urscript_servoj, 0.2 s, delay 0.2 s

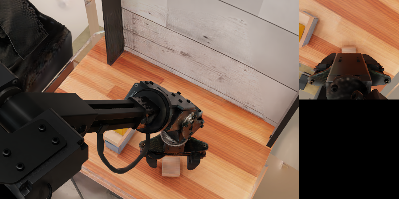R joints -13 11 40 1 39 -43, 247 -69 42, 1 -1 -100, 47 -88 1, 52. Camera 29 -154 631, 43 25 -86, 50 -86 0
servoj([-0.2214, 0.1905, 0.6982, 0.0235, 0.6838, -0.7463])
rq_move(17)

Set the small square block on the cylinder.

servoj([-0.2225, 0.2473, 0.7108, 0.0307, 0.6119, -0.7527])
rq_move(16)
